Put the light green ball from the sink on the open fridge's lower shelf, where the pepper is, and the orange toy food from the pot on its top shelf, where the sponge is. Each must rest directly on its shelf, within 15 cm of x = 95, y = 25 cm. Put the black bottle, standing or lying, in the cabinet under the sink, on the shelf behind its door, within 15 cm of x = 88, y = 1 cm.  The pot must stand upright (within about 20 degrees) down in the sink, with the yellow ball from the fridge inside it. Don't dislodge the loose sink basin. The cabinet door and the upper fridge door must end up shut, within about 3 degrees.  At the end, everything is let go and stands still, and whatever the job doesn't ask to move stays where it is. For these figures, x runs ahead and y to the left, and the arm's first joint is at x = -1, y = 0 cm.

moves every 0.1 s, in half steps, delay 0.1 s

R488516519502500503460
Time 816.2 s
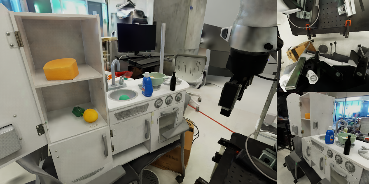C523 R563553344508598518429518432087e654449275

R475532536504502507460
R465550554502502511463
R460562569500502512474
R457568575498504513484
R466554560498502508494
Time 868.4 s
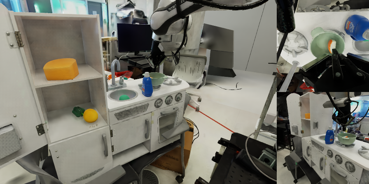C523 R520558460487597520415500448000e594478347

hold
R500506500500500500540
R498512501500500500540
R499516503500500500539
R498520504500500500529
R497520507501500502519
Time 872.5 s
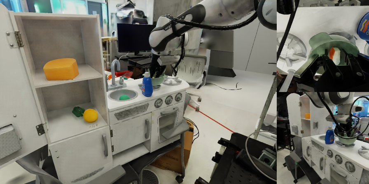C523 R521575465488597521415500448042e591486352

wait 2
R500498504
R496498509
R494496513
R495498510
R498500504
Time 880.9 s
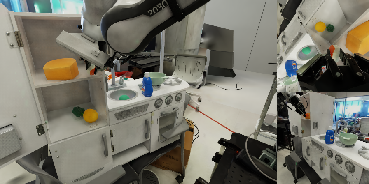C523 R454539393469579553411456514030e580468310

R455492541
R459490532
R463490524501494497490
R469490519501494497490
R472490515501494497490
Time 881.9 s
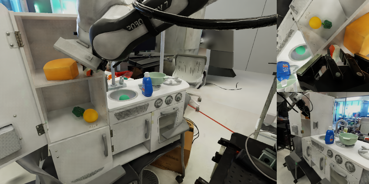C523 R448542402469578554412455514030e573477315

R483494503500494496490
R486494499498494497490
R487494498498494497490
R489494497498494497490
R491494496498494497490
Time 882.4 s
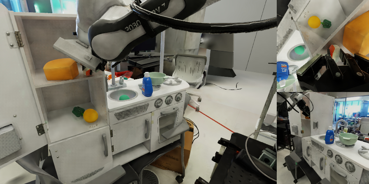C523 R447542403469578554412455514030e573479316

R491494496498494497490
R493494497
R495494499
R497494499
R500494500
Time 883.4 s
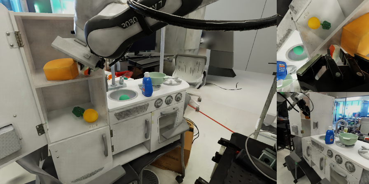C523 R445541403469579553411457512030e572480317

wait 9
R503498501500500500514
R503500498500500500513
R503500498500500500513
R503502498500500500507
R512494481
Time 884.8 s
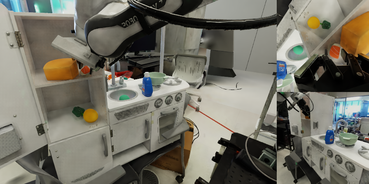C523 R445541403469579553411457512043e573479317

R522486466
R537482441
R549478422
R545484431
R560490433
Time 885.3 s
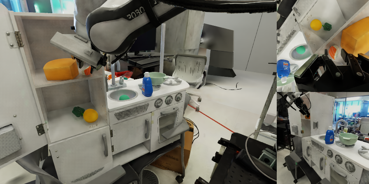C523 R449538394469580552410458511043e577473313

R572496438501500502500
R575500443
R585510470497490495500
R590518495496480489500
R585520517496476486500
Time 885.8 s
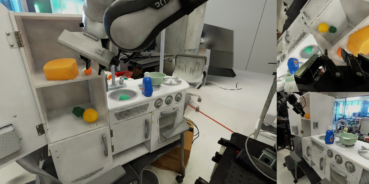C523 R461538388471581551408462508043e586463308

R581522533494472487500
R574526537492470486500
R571528541492468486500
R548520525495476491500
R541522529495476491500
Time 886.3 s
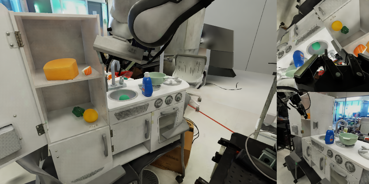C523 R477542398474586544404474495043e593459313

R538528533493474488500
R539534542492470486500
R537542557492470484500
R530548566493468481500
R517550562494470483500
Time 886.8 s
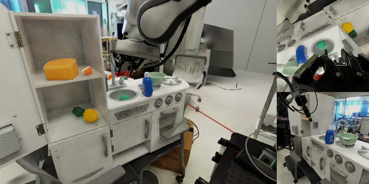C523 R486548406476590536404483479043e594459318

R495558569494470483500
R479562573494472483500
R469566580493472481500
R462568584494472483500
R458564581495474484500
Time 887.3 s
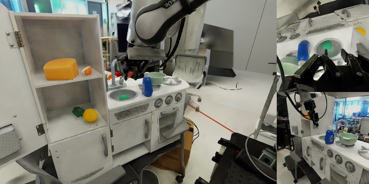C523 R489557417483594528408494462043e590466327

R457558572494478487500
R458550563497482490500
R461540552496486493500
R466532544497490495500
R469528537498492497500
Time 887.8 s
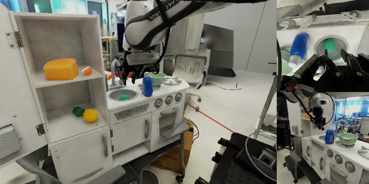C523 R487565427488596524412501452043e584476335

R471524534499492498500
R475522532499494498500
R476522531499494498500
R478522530499494498500
R478522530
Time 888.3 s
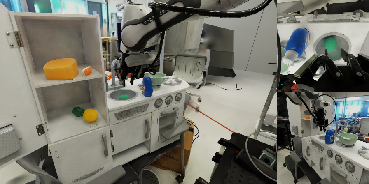C523 R485567430489597523415503448043e581482339

R479520524
R481516519
R483512515
R484510512
R487506510
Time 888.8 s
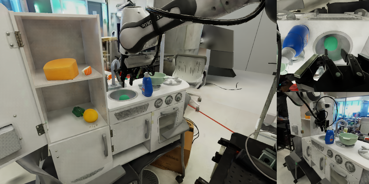C523 R484569432490597522415503447043e580486340

R491504508
R494500506
R497498502
hold
hold
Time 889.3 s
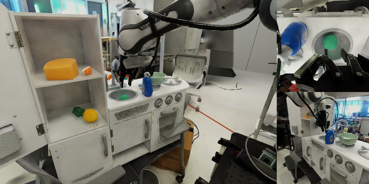C523 R482570433489597522415502447043e579488342

hold
hold
R503500498
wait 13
R498518504499500498530
R496538509499498498530
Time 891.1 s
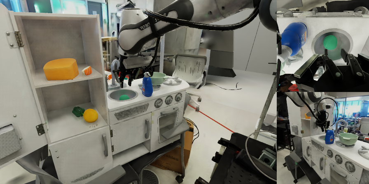C523 R483570433489597522415502447046e579489342

R491564517500498500526
R486586523500500500517
R482572525501500502507
R475570529
R472560531503500505500
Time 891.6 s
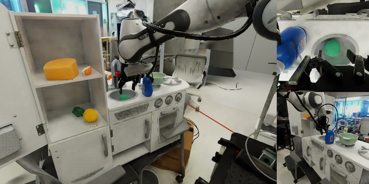C523 R484582434492598520416504447073e578493343

R470554532503500505500
R469550530503500505500
R471544529504500507500
R472540526504498507500
R473534525503498505500
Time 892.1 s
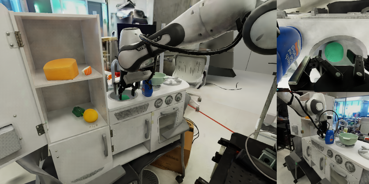C523 R483589436491598520415504447073e576500345

R474530523503500505500
R476526522503500505500
R476528519
R479528520
R478522518
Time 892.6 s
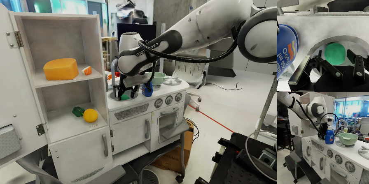C523 R482593437491598520416504446073e575503346

R480516517
R480512517503500505500
R480508514
R482508513
R482508513
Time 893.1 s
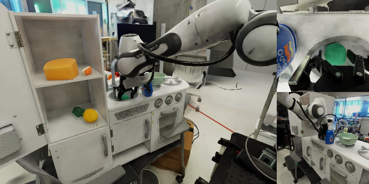C523 R482594437491597521416504446073e575505347

R482508513
R486504511
R489504509
R493504504
R497502502
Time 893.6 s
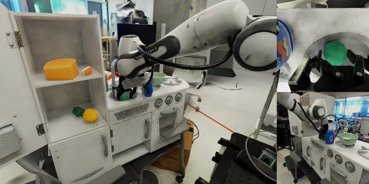C523 R480595439489597522416502447073e575508348

hold
hold
hold
R502502499500500500460
R502504499500500500460
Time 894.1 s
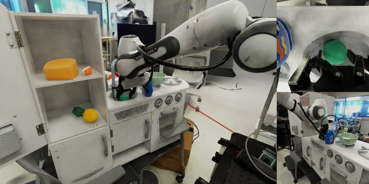C523 R479595439489597522416502446070e575509348

R504504500499500498460
R513510502500500496460
R511504503501500497460
R510502501501500497460
R510502501501500497460
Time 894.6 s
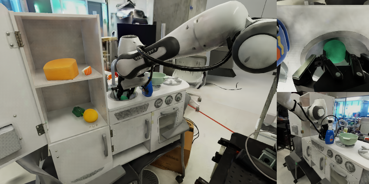C523 R478595439488597522416501446052e575509348

R510502501
R510502501
R510502501
R513478494
R514454489
R519420481
R521388473499500498490
R522356454496498500490
R526338435494496501490
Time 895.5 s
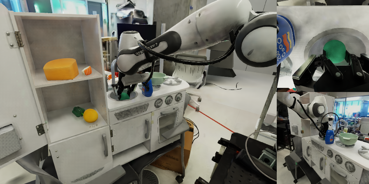C523 R479586439487597522415501447052e576502346

R525374436493496500490
R523408414500488504490
R517442396507478508490
R515464397510476508490
R517474385514474508490
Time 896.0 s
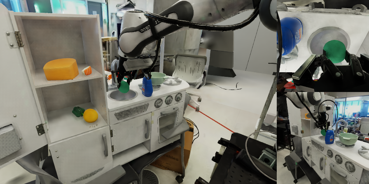C523 R479572431481595524420499440051e580485340

R519476381518472510490
R521476380520472509490
R521476373521470511490
R520476371522470510490
R520476383521472511490
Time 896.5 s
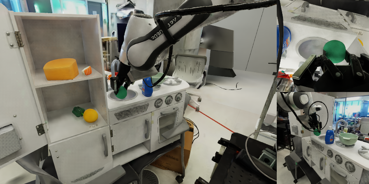C523 R477572414469590531431501428051e584473331

R512480385522470510490
R504482390525470511490
R503484407522474510490
R487488409523474512490
R475492412524474513490
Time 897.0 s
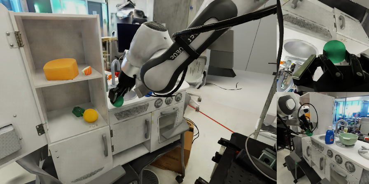C523 R474574398457582537446509416051e585468323

R475490424522480513490
R459500429522480513490
R445508435523478514490
R441510445522480513490
R431518448523478514490
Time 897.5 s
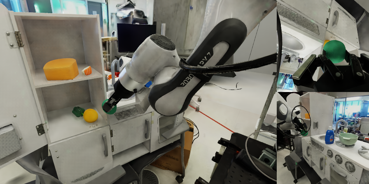C523 R467576386446573541459520411051e579471314

R422518451523478514490
R418514456523478514490
R408516464525478515490
R401516468529476517490
R408514476526480517490
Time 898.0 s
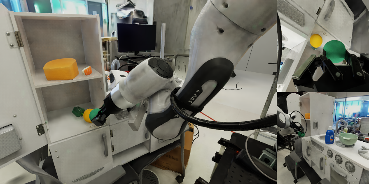C523 R455582378435564542472531409051e568483306

R405518490523482514490
R401520502522486513490
R419508509516490511490
R418508523512496509490
R416510534509500507490
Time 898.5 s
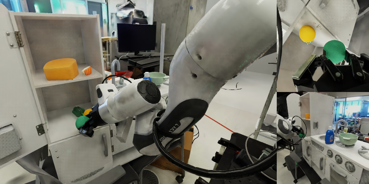C523 R442589377429556543478540411051e560498304

R426504535506502506490
R424508548503502505490
R423510554503504505490
R431508548501504506490
R432506546501502506490
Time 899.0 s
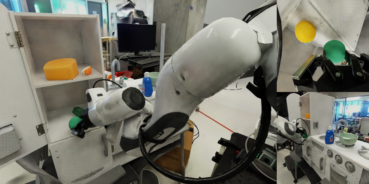C523 R433594385430555546477543413051e558510309

R437506538499502505490
R439502534499502505490
R446496530
R453494526
R460492522
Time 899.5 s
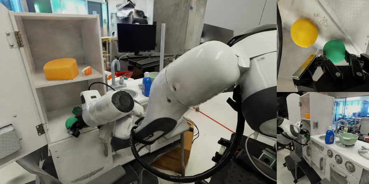C523 R426598391430554547475543413051e557521317

R465492519
R471488513
R472488512
R475490513
R477492512
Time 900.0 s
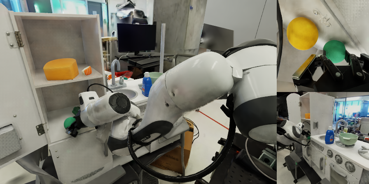C523 R423600393430554547475543413051e558527321

R481494511
R485494509
R487494506
R489494504
R490494503
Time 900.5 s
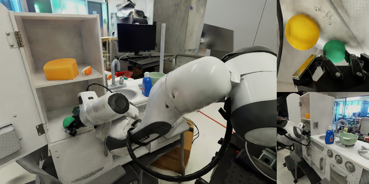C523 R422600394429553547475543413051e559530323

R492494502
R494494501
R496494500
R496494500
R497494499
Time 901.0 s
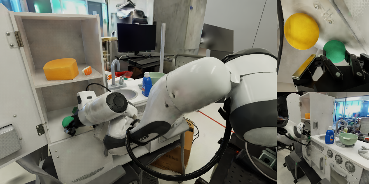C523 R421600395429553547474542413051e559531323

R497494499
R499496498
R500496500
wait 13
R500498500500500500520
R500498500500500500520
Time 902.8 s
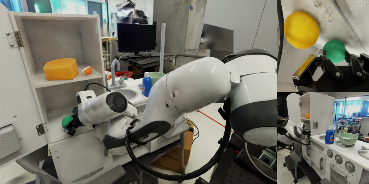C523 R421599394429553546475542413051e559531324

R500498500500500500520
R502498499500500500513
R517486490
R534476479
R557460466
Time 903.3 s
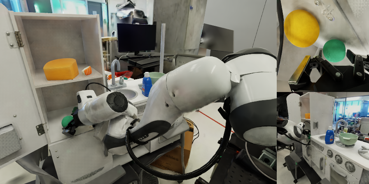C523 R421597394428551546475543413071e559527321

R574448453500506496500
R597428444499512494500
R615414440499518494500
R635406453494522490500
R650404466492522486500
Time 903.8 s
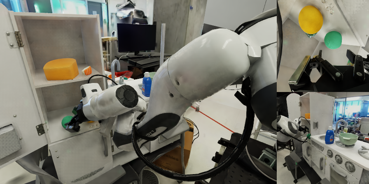C523 R431584386428550549476548416071e558509309

R626434480490518487500
R632440498488516484500
R635442507489512478500
R645432515489510474500
R649420518488508472500
